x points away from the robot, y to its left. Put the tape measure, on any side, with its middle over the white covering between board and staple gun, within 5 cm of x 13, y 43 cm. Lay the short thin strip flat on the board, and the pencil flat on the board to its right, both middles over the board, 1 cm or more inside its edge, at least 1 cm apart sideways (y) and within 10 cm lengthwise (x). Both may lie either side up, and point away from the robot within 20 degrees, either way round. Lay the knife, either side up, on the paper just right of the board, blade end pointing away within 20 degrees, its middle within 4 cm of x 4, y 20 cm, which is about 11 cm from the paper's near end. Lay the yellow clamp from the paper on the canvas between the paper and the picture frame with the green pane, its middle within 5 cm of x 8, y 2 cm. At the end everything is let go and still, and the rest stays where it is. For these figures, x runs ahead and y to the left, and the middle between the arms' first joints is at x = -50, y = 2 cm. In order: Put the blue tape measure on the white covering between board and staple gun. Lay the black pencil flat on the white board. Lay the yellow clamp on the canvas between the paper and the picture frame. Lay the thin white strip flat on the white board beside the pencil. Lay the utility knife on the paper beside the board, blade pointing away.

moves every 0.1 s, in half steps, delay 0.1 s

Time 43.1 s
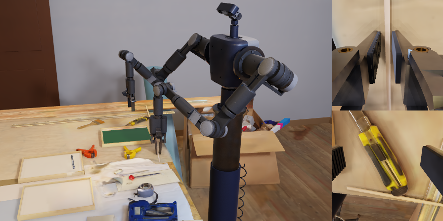C520 R445698785501600499466502594074e487665829 L490718678500600501401500490012e549663632

L500500500500500500495
L500500500500500500495
L500500500500500500496
hold
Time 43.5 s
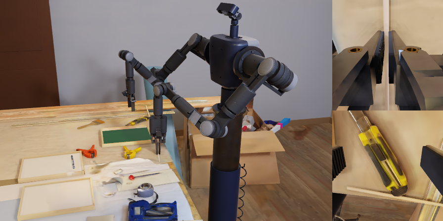C520 R445698785501600499466502594074e487665829 L489718678500600501401500490004e549663632

hold
L500490500500500500507
L500482500
L498476499500506500500
L498474499500510500500
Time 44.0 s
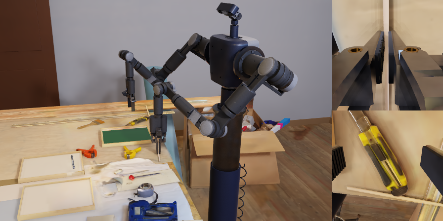C520 R445698785501600499466502594074e487665829 L490716678500600500400500491004e548662632

L497474497500518500500
L497476497500526500500
L496476494499530502500e484476475
L496476492500532500500e484476473
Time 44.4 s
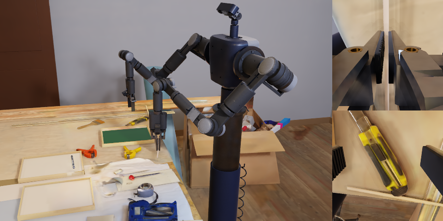C520 R445698785501600499466502594074e487665829 L490711677500600501400500506004e546659630

L496478488500532500500
L495480492499530502500
L496488494499518502500
L497494497
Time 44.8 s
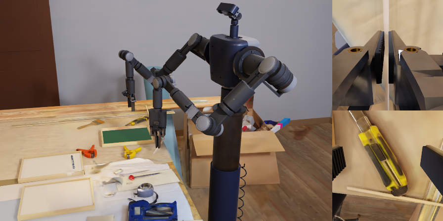C520 R445698785501600499466502594074e487665829 L489707676500600501404500527004e544655626

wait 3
L499500497e501500498
L497502490500504500500e500500494
L495504479500508500500e502500488
L489506466501512498500e502498482
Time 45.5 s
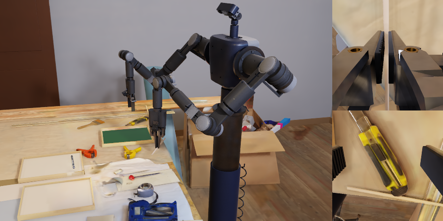C520 R445698785501600499466502594074e487665829 L489707675500600500405500531004e544655625

L486508457499516497500e502496477
L483510447498520499500e503496474
L483510441498522499500e505496468
L482510432499524497500e505494463
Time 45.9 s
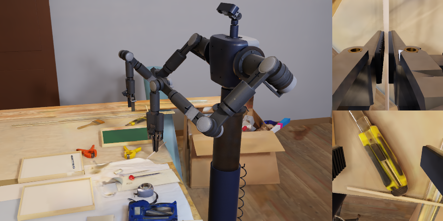C520 R445698785501600499466502594074e487665829 L486709666501600500411501546004e544654620

L481508425501526498500e506492460
L481506418501526498500e507492458
L480506414501528498500e509490457
L481504412500528500500e509490457
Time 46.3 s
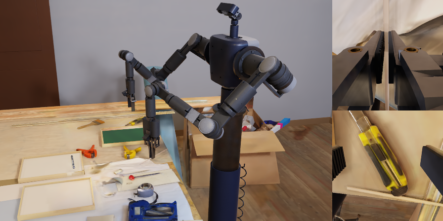C520 R445698785501600499466502594074e487665829 L483710653502600500421502562004e545653613

L484502411500528500500e510488455
L486502410500528500500e511488457
L486500410500526500500e511488457
L487498412500526500500e513486460
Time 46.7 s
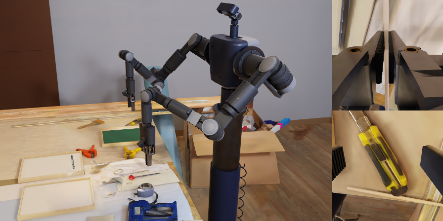C520 R445698785501600499466502594074e487665829 L479711633502600500440501580004e548650603

L490496417500526500500e512486462
L492494423501524503500e513488464
L495494428501522503500e514490467
L496494435499518502500e510490472
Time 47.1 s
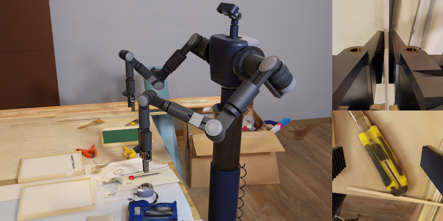C520 R445698785501600499466502594074e487665829 L477711619501600500456500590004e550648597

L497494445499514502500e508490477
L498496454500512500500e507492481
L500496466500510500500e505492485
L499496480e503496491
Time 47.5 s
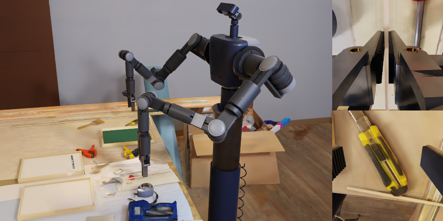C520 R445698785501600499466502594074e487665829 L476710607500600500468500595004e552646592

L499498491e501500496
hold
hold
hold
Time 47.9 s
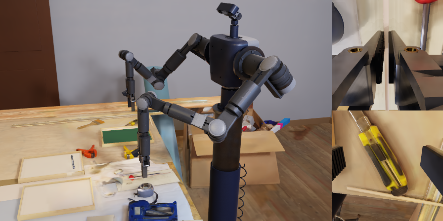C520 R445698785501600499466502594074e487665829 L476709605500600500469500595004e552646591

hold
L500506500
L501512498
L503514499
L503512499
L501510498
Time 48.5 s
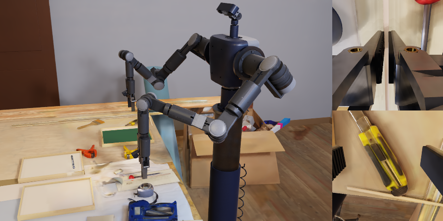C520 R445698785501600499466502594074e487665829 L475711605500600500469500595004e552646591

L501510498
L503510499
L502510501
L500508500
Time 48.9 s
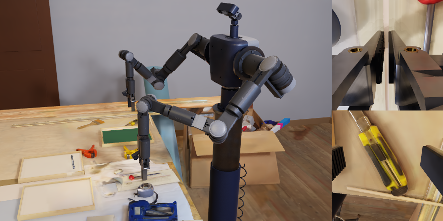C520 R445698785501600499466502594074e487665829 L476713605500600500469499595004e553647591

L500508500
L502506501
L503506499
L500506500
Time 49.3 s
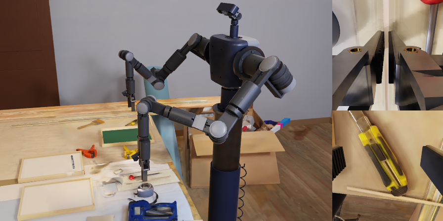C520 R445698785501600499466502594074e487665829 L476714604500600500469499595004e553648591

L500506500
L500504500
L502506501
L502506501
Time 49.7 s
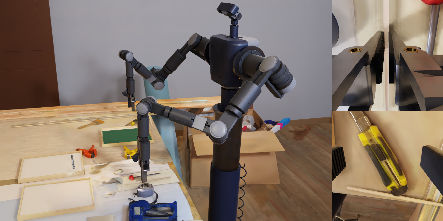C520 R445698785501600499466502594074e487665829 L475715604499600501469499595004e553648591

L502506501
L500506500
L500506500
L500506500
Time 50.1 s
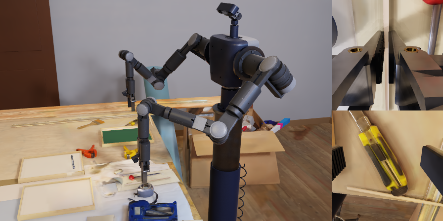C520 R445698785501600499466502594074e487665829 L475716604499600501469499595004e553648591

hold
hold
hold
hold
L502500501500500500526
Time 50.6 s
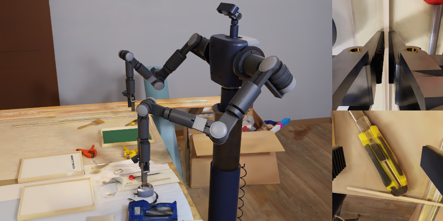C520 R445698785501600499466502594074e487665829 L475716604499600501469499595004e553648591

L502500501500500500526
L500500500500500500519
hold
hold
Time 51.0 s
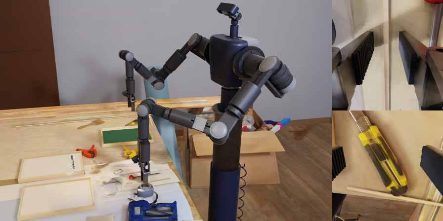C520 R445698785501600499466502594074e487665829 L476716605500600501469499595028e554649591

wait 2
L500492500
L500484500
L500480500
L498478499
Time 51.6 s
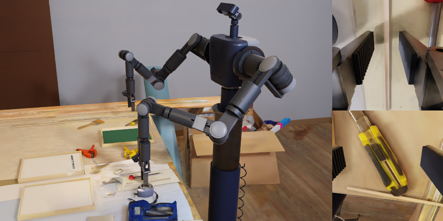C520 R445698785501600499466502594074e487665829 L476715604500600500469500595028e553648591

L498476499
L498476499
L498478499
L498478499
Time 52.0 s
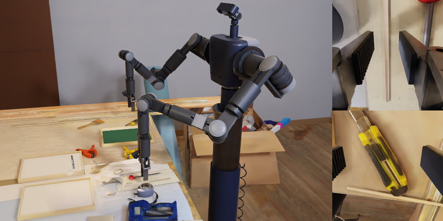C520 R445698785501600499466502594074e487665829 L476711605500600500469500595028e552646591

L498486499
L498494499
hold
hold
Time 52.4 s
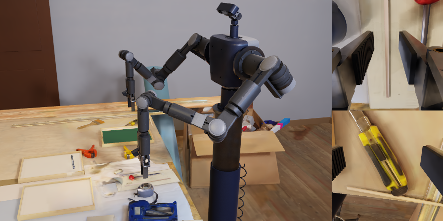C520 R445698785501600499466502594074e487665829 L476708604500600500469500595028e552645591

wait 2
L512488490e509500488
L540456466503498499500e526498463
L571424439504494499500e546494438
L590406422501494503500e559490426
L590412422497496503500e560488430
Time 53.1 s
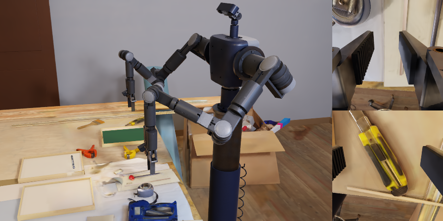C520 R445698785501600499466502594074e487665829 L486697597500600502467498595028e557644583

L566442443e541488453
L527476474e518494481
L505496493
hold
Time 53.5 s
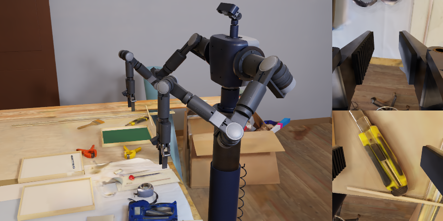C520 R445698785501600499466502594074e487665829 L497686587499600501466499594028e565643574

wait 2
R494500498499498502500e499498504
R483496494500492506500e493490514
R468492488501484515500e485478529
R457488484501476520500e478464543
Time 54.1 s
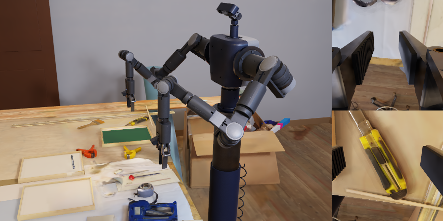C520 R443697784498600498462501592074e487664831 L497686587499600501466499594028e565643574

R455488484503472522500e475454557
R457488482503468522500e473442567
R468494484501466520500e476432578
R482502491500466517500e481424587
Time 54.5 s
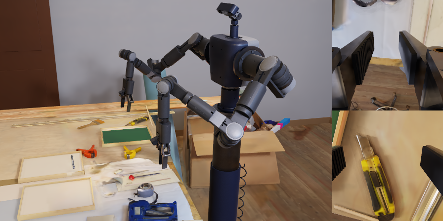C520 R435696778484599495443494582074e482654842 L497686587499600501466499594028e565643574

R501514503498470510500e490418592
R518524515499474504500e498414593
R532530529497480497500e507412592
R544534542495486492500e518412592
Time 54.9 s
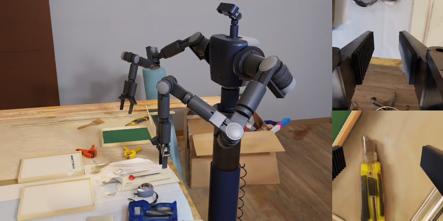C520 R438700776480597488427494568074e481638860 L497686587499600501466499594028e565643574

R552534551493494489500e525416588
R556530557494500487500e532422580
R555526554492506486500e536432571
R548520549491510488500e537442561
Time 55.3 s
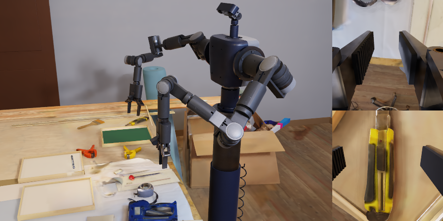C520 R448706783489598481423503564074e485624876 L497686587499600501466499594028e565643574

R539516544493510491500e535452549
R529510532495508492500e527464536
R516504521498506495500e517480519
R504502508e507492509
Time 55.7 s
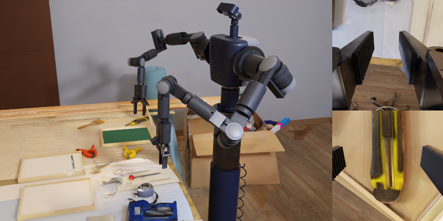C520 R457709791495597475428514569074e491614886 L497686587499600501466499594028e565643574

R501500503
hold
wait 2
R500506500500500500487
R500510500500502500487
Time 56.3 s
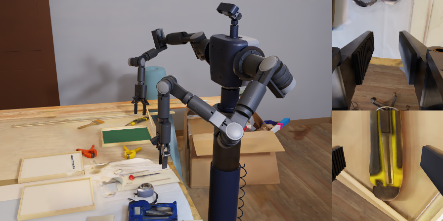C520 R458709791495597475429514569073e492613886 L497686587499600501466499594028e565643574

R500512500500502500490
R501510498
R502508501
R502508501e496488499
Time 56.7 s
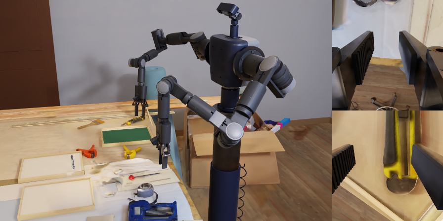C520 R457711791495597475430514570059e492613886 L497686587499600501466499594028e565643574

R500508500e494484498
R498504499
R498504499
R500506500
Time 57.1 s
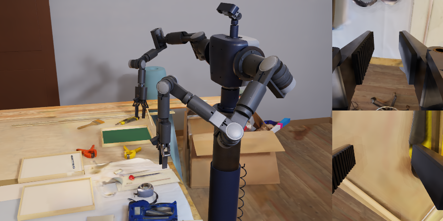C520 R458713792495597475430514570059e491612886 L497686587499600501466499594028e565643574

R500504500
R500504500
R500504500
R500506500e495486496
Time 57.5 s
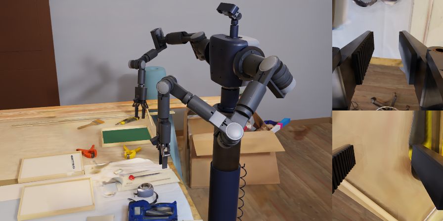C520 R457713791495597475430514570059e491612886 L497686587499600501466499594028e565643574

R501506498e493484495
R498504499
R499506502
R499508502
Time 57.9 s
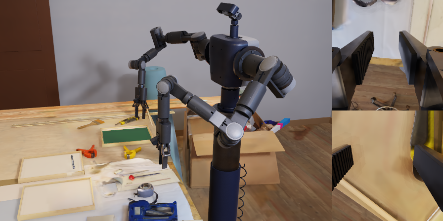C520 R458714791495597475430515570062e490610886 L497686587499600501466499594028e565643574

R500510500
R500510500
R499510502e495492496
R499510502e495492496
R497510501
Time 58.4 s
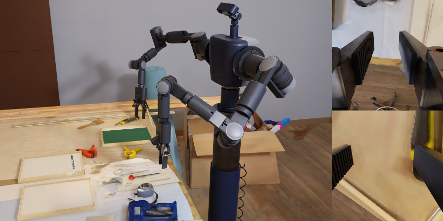C520 R458714791495597475430515570063e490609886 L497686587499600501466499594028e565643574

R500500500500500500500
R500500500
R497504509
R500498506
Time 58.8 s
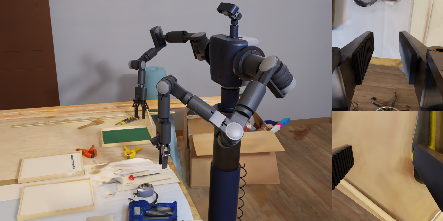C520 R458713790495596474430515569062e490608885 L497686587499600501466499594028e565643574

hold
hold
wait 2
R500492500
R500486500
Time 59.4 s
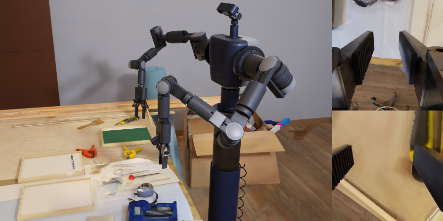C520 R458713791495597474430515570062e490608886 L497686587499600501466499594028e565643574

R494486500
R489490502
R484494503502502501500
R482496502e492486493
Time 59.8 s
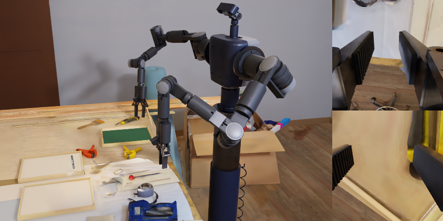C520 R457711792495597475430515570062e490607886 L497686587499600501466499594028e565643574

R483496500e492486493
R482498502
R482498502
R484500503
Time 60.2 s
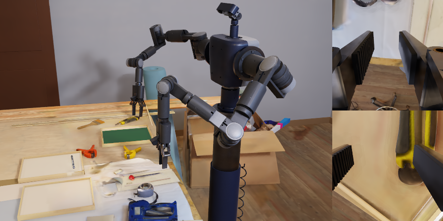C520 R453711792495597475430514570062e489606885 L497686587499600501466499594028e565643574

R484500503
R484500503500502500500
R482500502
R482500502e492490493
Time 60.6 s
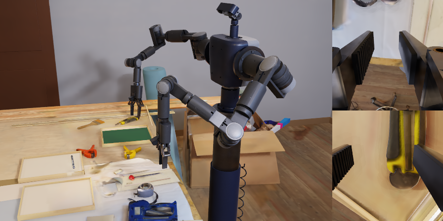C520 R450711793494597476431514571062e489606884 L497686587499600501466499594028e565643574

R485500501500502500500e492488493
R482498502
R482498502
R484500503
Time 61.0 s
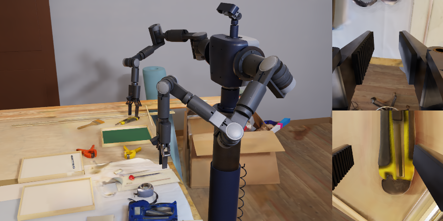C520 R446711794494597476432514572062e488605883 L497686587499600501466499594028e565643574

R489500500
R491502501502502501500
R491502501
R491502501
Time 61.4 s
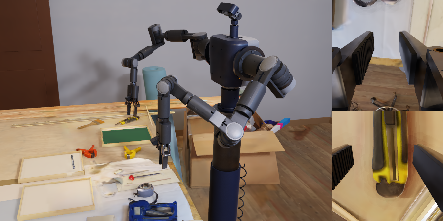C520 R444711794494597476432514572062e487605883 L497686587499600501466499594028e565643574

R491504501
R492506499
R494504500
R496504501
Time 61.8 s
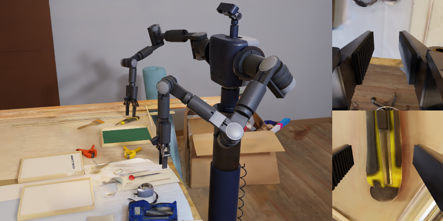C520 R442712795494597477432513572062e487605882 L497686587499600501466499594028e565643574

R498504499
R500506500
R500506500
R500506500
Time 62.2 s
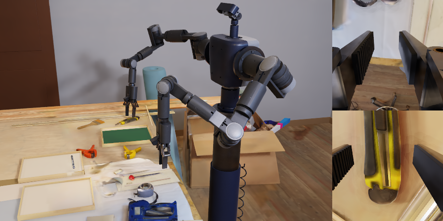C520 R442713795494597476432513572062e486605882 L497686587499600501466499594028e565643574

R501506498
R501506498
Re497492497
R500504500e497490497
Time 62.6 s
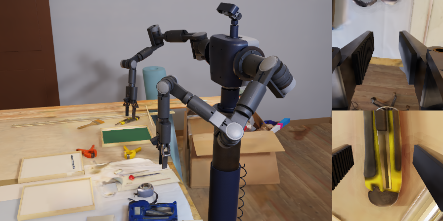C520 R442713794494597476432513572062e486606881 L497686587499600501466499594028e565643574

hold
R500504500
R500504500
R500506500
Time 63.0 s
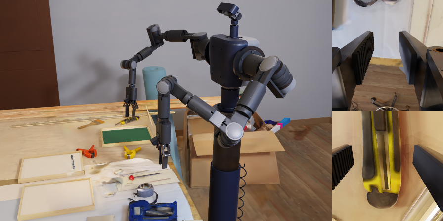C520 R442714794493597476432513572062e486605881 L497686587499600501466499594028e565643574

R500506500
R500504500
R501502498
hold
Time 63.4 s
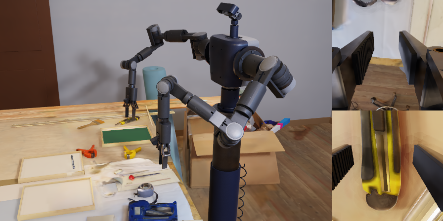C520 R441715794493597476432513572062e486605881 L497686587499600501466499594028e565643574

hold
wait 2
R500500500500500500495
R500500500500500500495
R500500500500500500490
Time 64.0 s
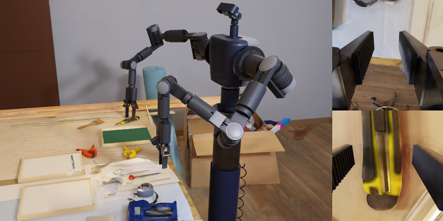C520 R441715794494597476432513572058e485605881 L497686587499600501466499594028e565643574

R500500500500500500490
R500500500500500500490
R500500500500500500490
R500500500500500500490
